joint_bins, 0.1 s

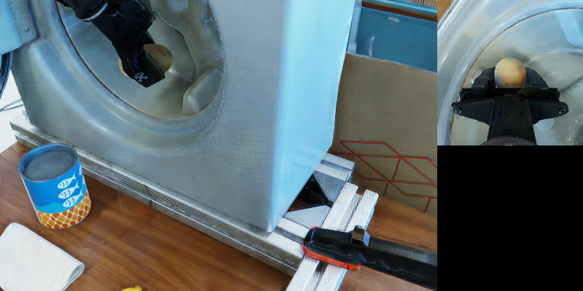R joints 27 9 19 -28 42 89, 356 113 168, 52 -11 -85, 61 74 28, 37. Camera 27 -212 421, 63 44 -64, 55 -83 -3

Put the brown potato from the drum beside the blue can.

128 126 129 128 128 128 155
